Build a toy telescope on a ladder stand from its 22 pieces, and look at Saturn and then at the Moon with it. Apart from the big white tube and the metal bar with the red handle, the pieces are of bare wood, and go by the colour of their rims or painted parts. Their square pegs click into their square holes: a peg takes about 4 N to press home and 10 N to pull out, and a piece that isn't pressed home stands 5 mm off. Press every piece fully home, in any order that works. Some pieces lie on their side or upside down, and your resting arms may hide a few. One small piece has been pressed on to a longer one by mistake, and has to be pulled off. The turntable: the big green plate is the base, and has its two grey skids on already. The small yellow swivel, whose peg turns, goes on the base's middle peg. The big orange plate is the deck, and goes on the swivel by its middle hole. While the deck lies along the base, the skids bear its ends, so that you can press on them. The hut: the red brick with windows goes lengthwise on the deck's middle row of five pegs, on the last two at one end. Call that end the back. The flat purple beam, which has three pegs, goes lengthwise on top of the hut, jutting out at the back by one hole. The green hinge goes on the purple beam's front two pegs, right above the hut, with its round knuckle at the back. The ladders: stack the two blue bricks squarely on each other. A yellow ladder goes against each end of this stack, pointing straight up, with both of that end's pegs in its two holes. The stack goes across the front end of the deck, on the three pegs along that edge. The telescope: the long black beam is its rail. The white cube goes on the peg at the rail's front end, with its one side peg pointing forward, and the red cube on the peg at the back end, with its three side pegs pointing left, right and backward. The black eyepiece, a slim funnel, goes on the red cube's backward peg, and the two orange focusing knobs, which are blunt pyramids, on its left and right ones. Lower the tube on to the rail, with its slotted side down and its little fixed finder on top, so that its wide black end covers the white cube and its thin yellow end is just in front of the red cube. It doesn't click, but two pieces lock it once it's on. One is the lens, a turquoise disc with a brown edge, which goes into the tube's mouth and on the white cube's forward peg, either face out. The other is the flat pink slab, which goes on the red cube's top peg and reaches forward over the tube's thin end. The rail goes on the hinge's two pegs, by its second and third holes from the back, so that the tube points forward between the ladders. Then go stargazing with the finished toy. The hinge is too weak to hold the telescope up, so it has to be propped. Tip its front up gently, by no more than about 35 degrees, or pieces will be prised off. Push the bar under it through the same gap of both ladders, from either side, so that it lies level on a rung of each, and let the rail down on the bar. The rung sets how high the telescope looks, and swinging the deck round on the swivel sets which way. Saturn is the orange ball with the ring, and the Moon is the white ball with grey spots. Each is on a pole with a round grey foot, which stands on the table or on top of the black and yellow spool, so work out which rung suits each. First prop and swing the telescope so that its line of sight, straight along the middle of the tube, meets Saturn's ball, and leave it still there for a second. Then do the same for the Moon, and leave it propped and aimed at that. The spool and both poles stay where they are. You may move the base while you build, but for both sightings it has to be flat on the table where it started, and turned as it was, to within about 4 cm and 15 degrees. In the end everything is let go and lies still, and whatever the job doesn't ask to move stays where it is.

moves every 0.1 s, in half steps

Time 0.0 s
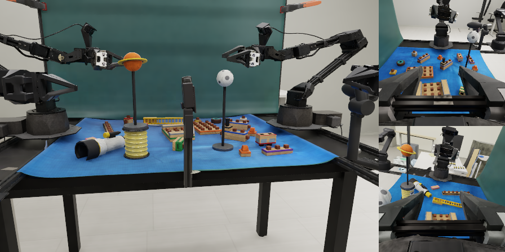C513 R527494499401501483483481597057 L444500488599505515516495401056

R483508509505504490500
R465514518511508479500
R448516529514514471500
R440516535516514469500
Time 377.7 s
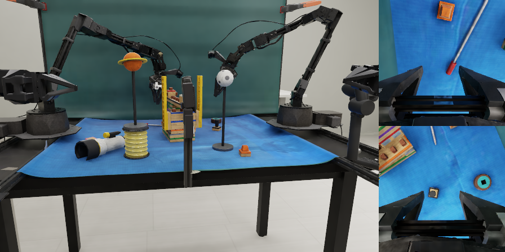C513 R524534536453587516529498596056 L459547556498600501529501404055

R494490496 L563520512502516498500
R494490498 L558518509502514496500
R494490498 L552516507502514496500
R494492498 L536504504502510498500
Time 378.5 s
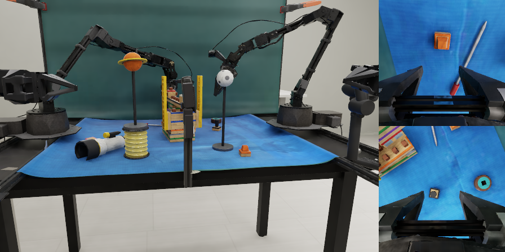C513 R523533536452586516528498596056 L470557559498600501518501402055

L522496499502506496500
L522496499502506496500
L520496497502506496500
L520496497502504496500
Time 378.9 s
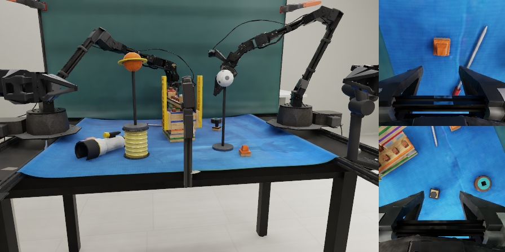C513 R523533536452586516528498596056 L472559559498600501516501401055

L516490499502504496500
L514486499
L512482499
L510480497
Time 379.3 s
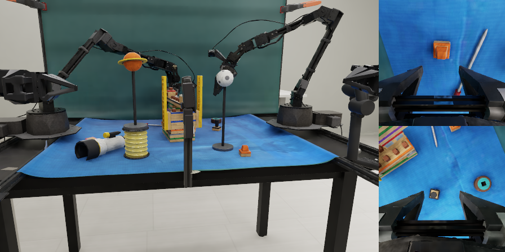C513 R523533536452586516529498596056 L473560559498600501516501401055

L510480497
L508480496
L508480496
L506484498
L504484502
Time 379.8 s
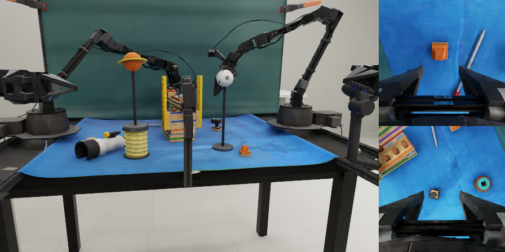C513 R523533536452586516529498596056 L474560558498600501514501401055

L504484502
L502486502
L502490502
L500494500
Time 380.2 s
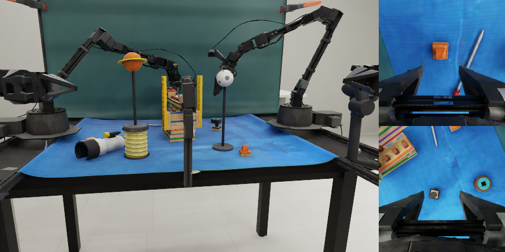C513 R523533536452586516529498596056 L474558559499600502514502401055

hold
hold
hold
hold
L508522502500504498496
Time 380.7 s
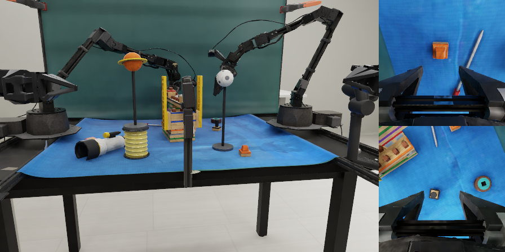C513 R523533536452586516529498596056 L474558559500600502514502401055

L516538505498506498500
L516544505498506498500
L506556502
L500558498
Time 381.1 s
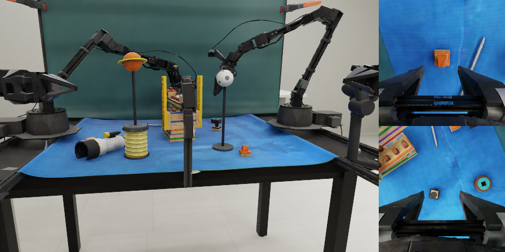C513 R523533536452586516529498596056 L477560560503600503512503401052

L496558496496502506500
L492554494494502506500
L490552493494500506500
L490548493496500506500
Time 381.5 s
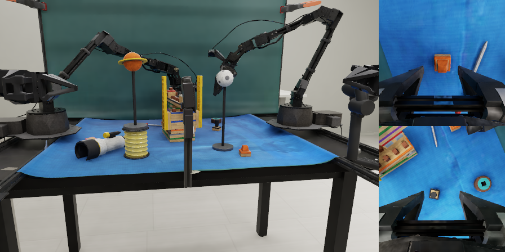C513 R523533536452586516529498596056 L478564560504600503511502401052

L488550495496500508500
L488554493496500508500
L488552493496500506500
L488546493496500506500
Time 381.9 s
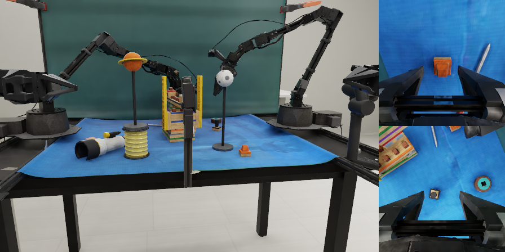C513 R523533536452586516529498596056 L478566560504600503511502401052

L488540493496500508500
L486538493496500508500
L490534493496500506500
L490534493496500506500
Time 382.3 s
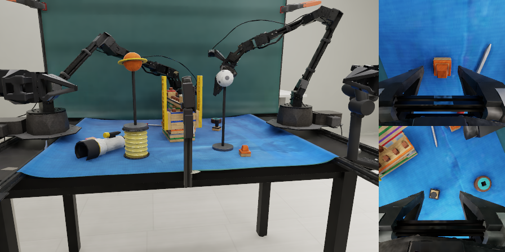C513 R523533536452586516529498596056 L478568560503600503511502401052

L488534495496500506500
L490524493496500506500
L494514498
L496508498
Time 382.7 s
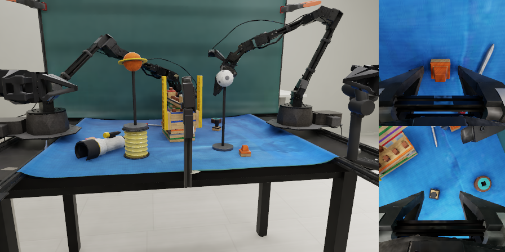C513 R523533536452586516529498596056 L477571559501600501511501401052

hold
hold
hold
L500500502500500500468
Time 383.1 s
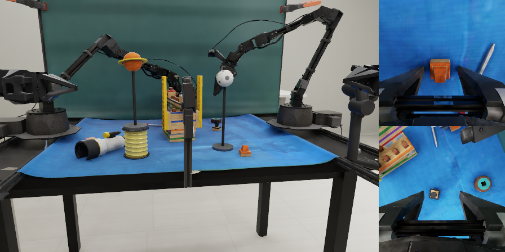C513 R523533536452586516529498596056 L476571559500600500511500401046

L500500502500500500468
L500498502502500498480
L502498502502500498490
L502498502502500498490
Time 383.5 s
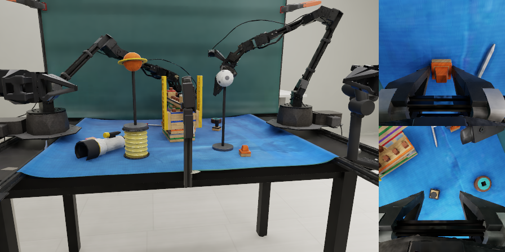C513 R523533536452586516529498596056 L477572559501600501511500401031

L500498502500500498490
hold
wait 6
L500476500
L502454498
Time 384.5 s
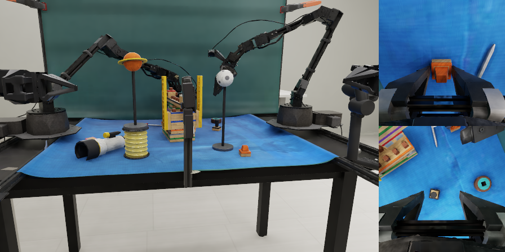C513 R523533536452586516529498596056 L476571559500600500511500401031

L502430502503500490490
L510406509507500480490
L509402511512500471490
L501412512512498467490
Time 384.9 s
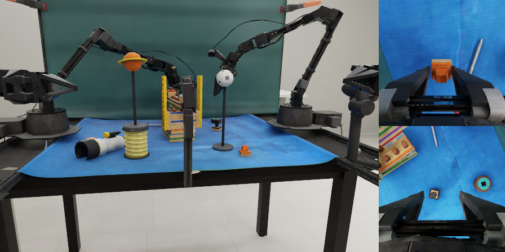C513 R523533536452586516529498596056 L478560559510599504509503400031

L495418512512496465490
L493420514514494463490
L487424511514492465490
L485426509516492465490
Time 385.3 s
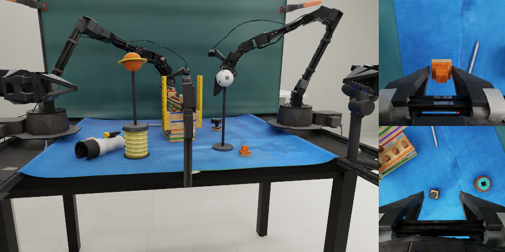C513 R523533536452586516529498596056 L476549560530595512513508401031

L484432507518492465490
L479436509522488467490
L477450513524484467490
L475464513526482467490
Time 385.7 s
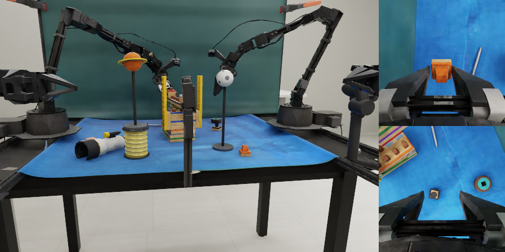C513 R523533536452586516529498596056 L473541562546585526522518404031

R482486501500494498500 L473480511526480469490
R462474500500490494500 L473490509526480469490
R442462499501484490500 L476496503524482473490
R434458498501482488500 L480502497521482475490
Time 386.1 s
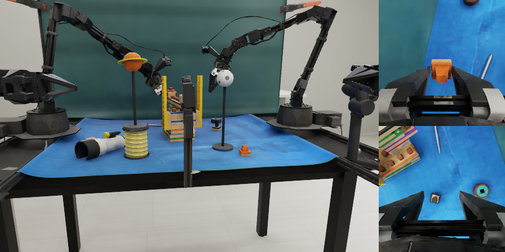C513 R516528536455588513522496597056 L469540563555571544536527411031

R448466495501484490500 L486502493515488481490
R446466493501482490500 L493498484515494481490
R436462492501480488500 L493498478517496477490
R448470493501484490500 L495498480513496479490
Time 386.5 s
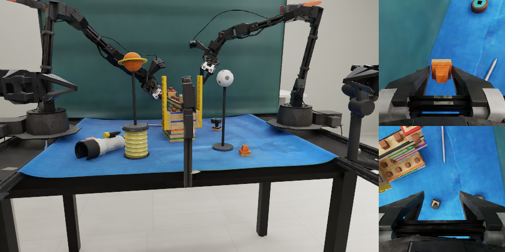C513 R506523536460591509511495599056 L466541561560559554545531416030

R447470487498482492500 L495494474513500477490
R439464487499476490500 L494494466516502471490
R455472487498482492500 L498494470513502479490
R453472483498480492500 L498494458511506475490
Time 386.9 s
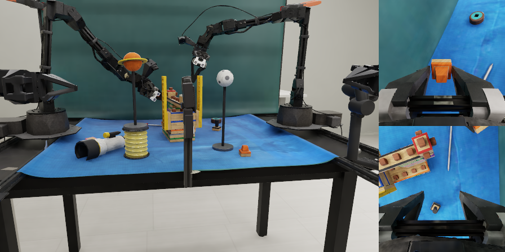C513 R496518534465593504499495600056 L465540557568545558549531419030

R443470481497474490500 L497496444510508468490
R435468476497470490500 L494492426508514462490
R435468472497470490500 L493490415504518462490
R459478480498478494500 L495492438501514474490
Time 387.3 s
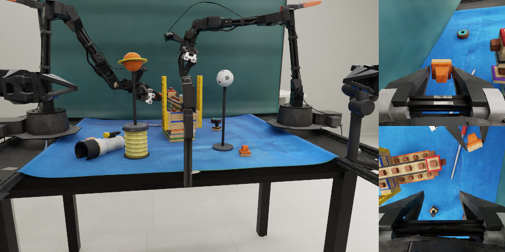C513 R486515531471596498482497598056 L463538546579526555550524417030

R463486478498478494500 L493492438499514476490
R457488476496474494500 L490494425495518474490
R463490476496478494500 L492496435495516478490
R481488483498486498500 L490494435493516478490
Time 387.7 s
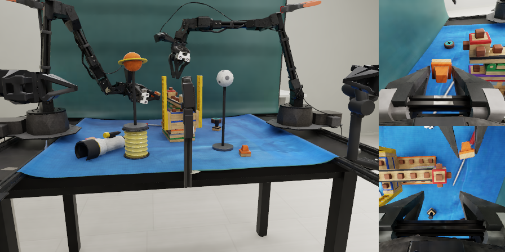C513 R479515528477597493470500595056 L462535536587514548546516412030

R494486492 L488496435491516479490
R500486496 L488498435491516481490
R500486494 L493504454493512488490
R500488494 L490504463492510492490
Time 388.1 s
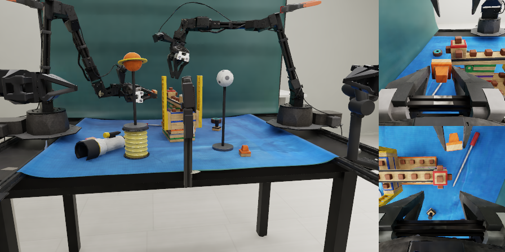C513 R478515528477597493469500595056 L460532527591504541540508409030

R502486494 L490508465492510494490
R502488496 L490508467492508494490
R502488498 L492508471492508496490
R502490498 L494512472492508498490
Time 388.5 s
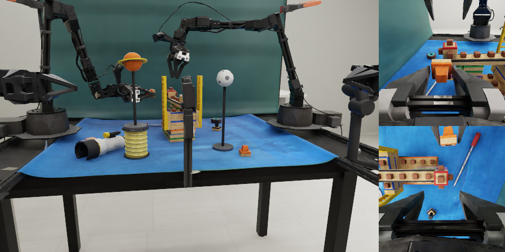C513 R478515527477597492468500595056 L459531523593501536536504407030

R500490500 L493510476494506498490
R500490500 L493512478494506498490
R500492500 L493512478494506498490
R500496500 L493514480494506500490
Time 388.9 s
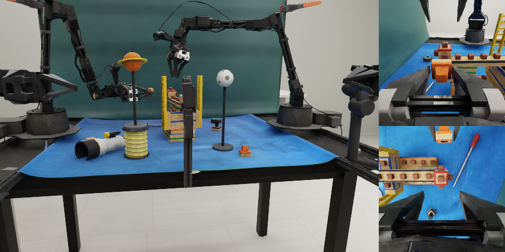C513 R478514527476597492468500595056 L458529520594497534534502406030

L497518484494504502490
L497518490494502504490
L498522494494502506490
L498520494494502504490
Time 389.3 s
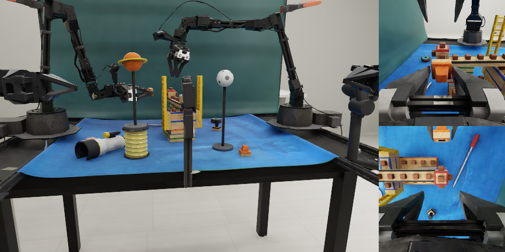C513 R478514527476597492468500595056 L458529519594496533533501405030

L498520496496500504490
L496522496496500506490
L498516494496500504490
L500510498
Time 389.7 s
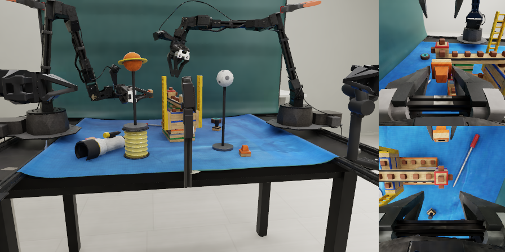C513 R478514527476597492468500595056 L457531518595498533533500405030

L500506498
hold
hold
hold
hold
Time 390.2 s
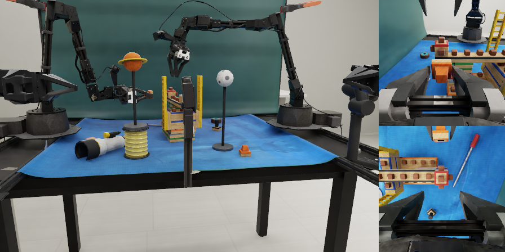C513 R478514527476597492468500595056 L457532518595499533533500405030

R496516498500502500467
R492528496500502500466
R494528496500500500480
R496534492
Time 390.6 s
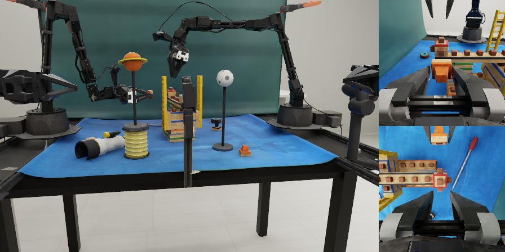C513 R477515527474596493468499595023 L457532518595499533533500405030

R496538492
R497540490
R496542492500500496500
R498536494
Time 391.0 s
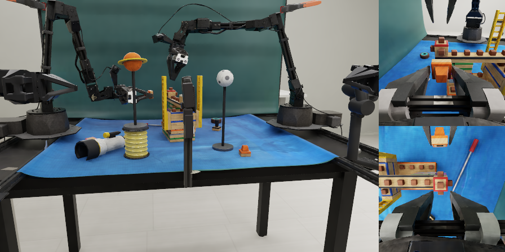C513 R476517526472596493468498595023 L457532518595499533533499405030

R498536496
R500538496500502494500
R498540494500500494500
R500540496500500492500
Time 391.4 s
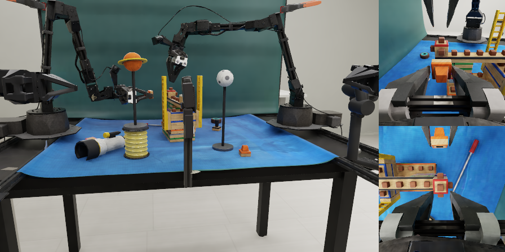C513 R475519526472596493468497595023 L457532518594499533533499405030

R500534496500500492500
R502528496498500494500
R502526498
R502524496
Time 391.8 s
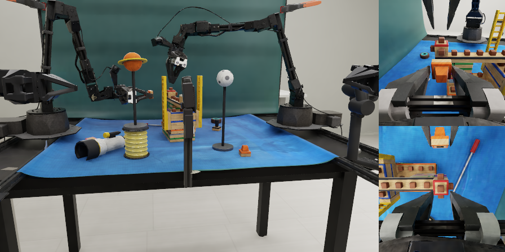C513 R475521526473596493468498595023 L457532518594499533533499405030

R502524498
R502520498
R502512498
R500506498
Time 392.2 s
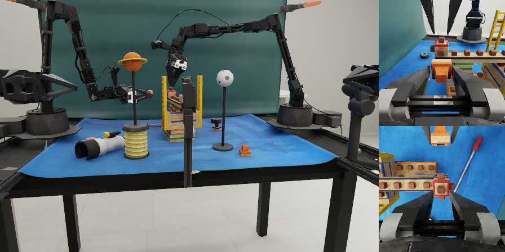C513 R476523526475596493468499595023 L457532518594499533533499405030

hold
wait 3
R500504498
R500508498
R498512498
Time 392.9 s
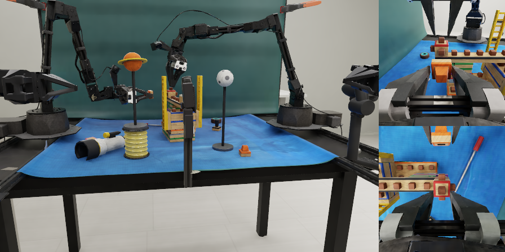C513 R475524525475597493468499595023 L457532518594499533533499405030

R496514500
R496514498
R496516500
R498510498
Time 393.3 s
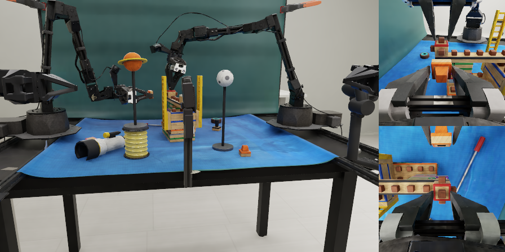C513 R475527525475597493468499595023 L457532518594499533533499405030

R500506500
hold
hold
hold
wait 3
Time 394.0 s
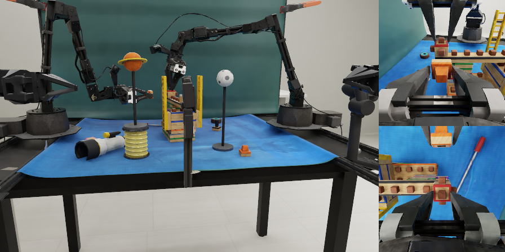C513 R475527525475596493468499595023 L457532518594499533533499405030

R500500502500502500483
R500500502500502500483
R500502502500500498491
R502500500500500498494
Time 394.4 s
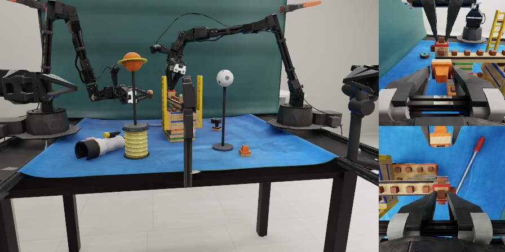C513 R475527525475596493468499595013 L457532518594499533533499405030

R500500500500500500494
R498498498502500500494
hold
hold
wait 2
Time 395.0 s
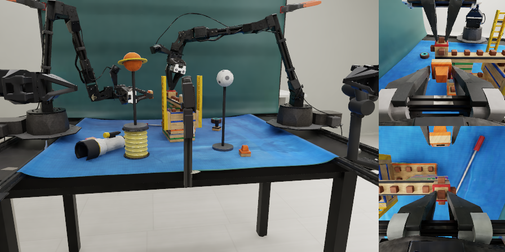C513 R475527525475597493469498595013 L457532518594499533533499405030

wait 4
L516500505
L526500509
L530498510
L528498508
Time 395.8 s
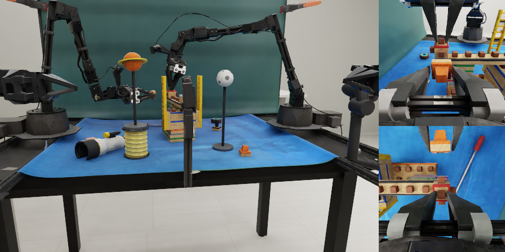C513 R475527525475597494468498595013 L460532519594499533533500406030

L526498507
L524498507
L522498507
L522496507
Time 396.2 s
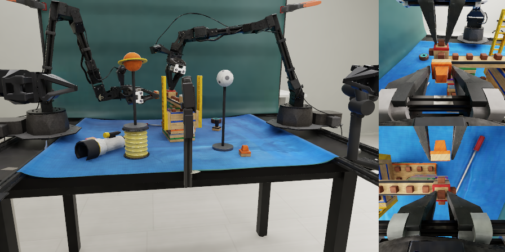C513 R475527525475597494468498595013 L464532520594499533533500406030

L522498507500502500490
L522496507
L514498505
L508496504
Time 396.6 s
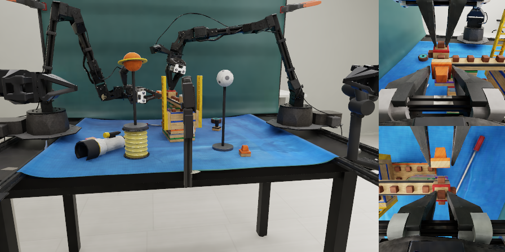C513 R475527525475597494468498595013 L466532521595500532532500405030

L506498502
L506496502
L506498502
L506496502
L504496502
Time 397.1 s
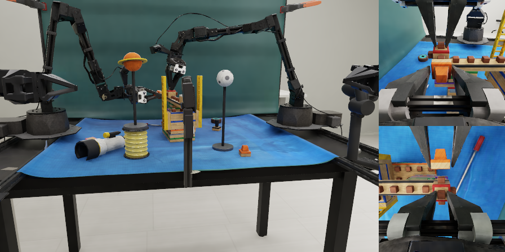C513 R475527525475597494468498595013 L466532521595499532532500405030

hold
hold
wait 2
L506502504
L510500507
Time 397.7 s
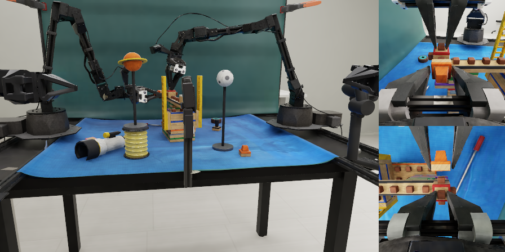C513 R475527525475597494469498595013 L467532522595499532532500405030

L514502505500502498490
L510502505
L510500503
L508498504
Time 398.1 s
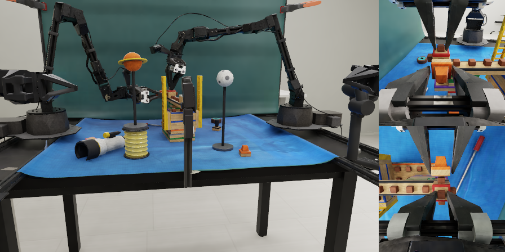C513 R475527525475597494469498595013 L469532522595498531531499405030

L506502502
L506504502
L504502502
L504500502
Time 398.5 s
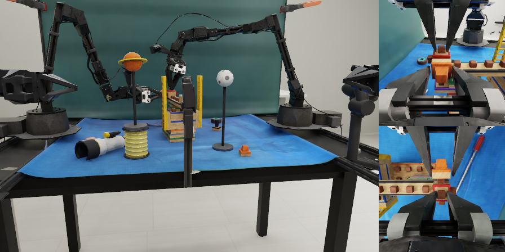C513 R475527525475597494469498595013 L470532523595498531531500405030

hold
hold
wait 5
L504502502
L508500502
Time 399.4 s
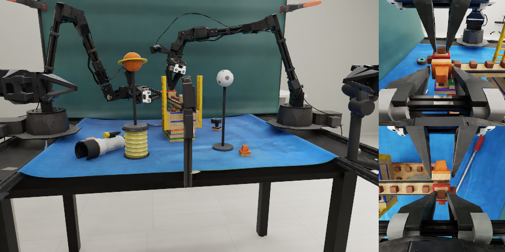C513 R475527525475597494469498595013 L471532523595498531531500405030

L506502504
L504502502
hold
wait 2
L504502502
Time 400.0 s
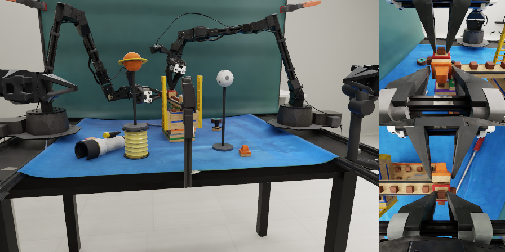C513 R475527525475597494469498595013 L471532523595498531531500405030

L508502502
L510502505
L512500503
L510500505
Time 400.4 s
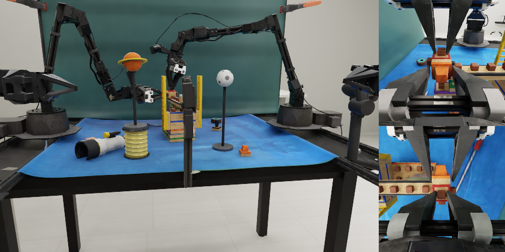C513 R475527526476597494469498595013 L473532524595498531531499405031

L512500505
L516500505
L518498505
R496498498 L516500503
